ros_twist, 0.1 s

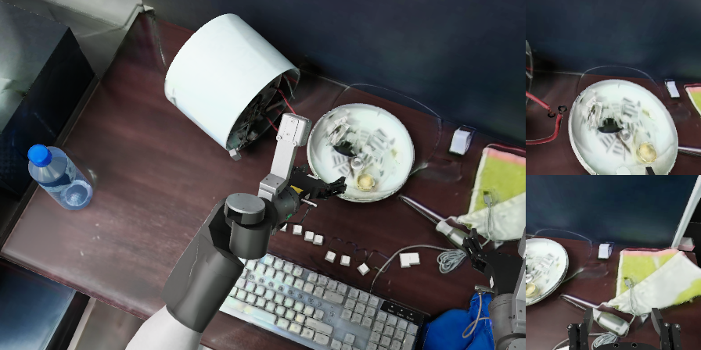R 472 -215 159, 82 13 -56, 15 -99 0, 70. L 503 97 75, 70 -27 -66, -11 -95 28, 70. Camera 113 54 1089, 32 13 -94, 38 -92 0

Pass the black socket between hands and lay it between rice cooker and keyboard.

right_twist: {linear: {x: 0.000, y: 0.000, z: 0.000}, angular: {x: 0.00, y: 0.00, z: 0.00}}
right_gripper: {position: 0.070}
left_twist: {linear: {x: 0.101, y: -0.046, z: -0.032}, angular: {x: 0.54, y: 0.16, z: 0.12}}
left_gripper: {position: 0.070}
